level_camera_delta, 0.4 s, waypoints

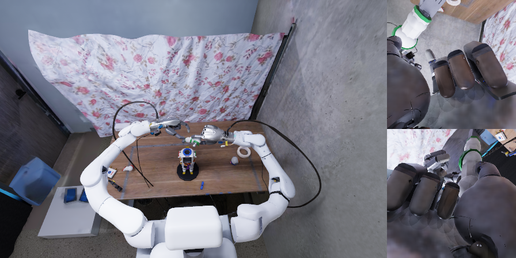R 19 802 601, -72 63 29, 60 78 -20, 28, tips -45 -137 236, -46 -176 240, -20 -140 138, -1 -142 133, 16 -149 128. L -43 804 638, 59 76 -27, 52 -11 84, 42, tips -88 136 214, -88 192 219, -43 152 124, -25 150 119, -8 162 111. Camera 1284, 1 76 65, 100 -1 0

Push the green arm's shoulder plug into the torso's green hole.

R517522505496520504472t500500500 L471484486508496501503t500500500i500500500m500500500
